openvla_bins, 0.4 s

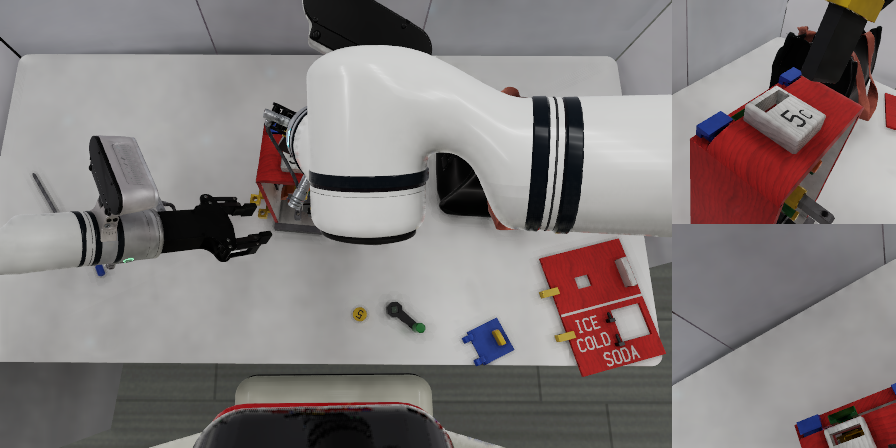R -35 -104 554, -16 -23 96, 89 39 24, 38. L -112 0 656, 72 -8 68, 48 77 -42, 42. Camera 866, 0 -25 -97

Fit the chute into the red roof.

123 117 140 135 156 97 0 128 128 128 128 128 128 182
